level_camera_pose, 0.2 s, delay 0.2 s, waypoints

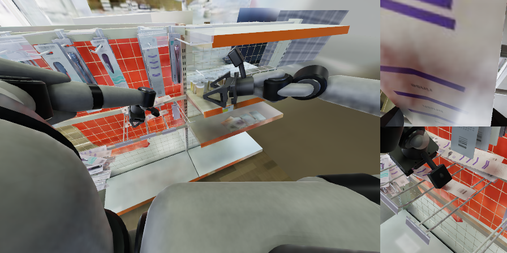R 71 201 372, -88 31 36, 38 1 93, 89. L -297 416 433, -47 88 -2, 35 16 -92, 49. Base. Camera 1221, 0 72 69, 100 0 0
R518550343412531536538501593089 L426604358453588498535516408049 B500500500

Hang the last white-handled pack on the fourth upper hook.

L427603353450586505531523408048
